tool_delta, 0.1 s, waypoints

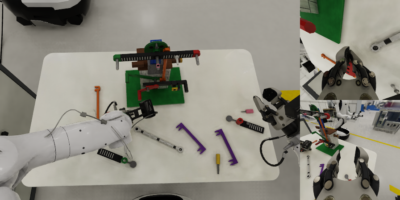R 352 636 287, -54 4 84, 84 0 54, 41. L -93 868 296, 5 88 46, 30 43 -85, 0. Camera 897, 0 92 39, 100 0 0

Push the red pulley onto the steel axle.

R500500500500500500501 L495483472489495500540
